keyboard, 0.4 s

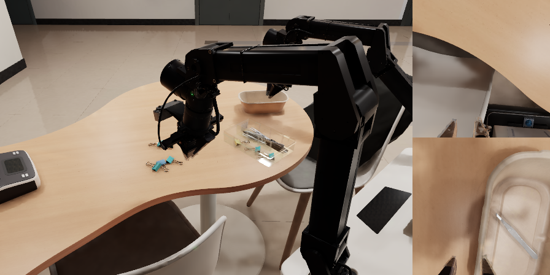R 229 472 1039, -28 96 2, -21 -9 97, 19. L -38 424 596, -18 97 18, 72 0 69, 14. Camera 565, 0 53 85, 100 0 0

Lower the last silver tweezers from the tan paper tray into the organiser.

R> d9 f3 w30 i3 q10 j2
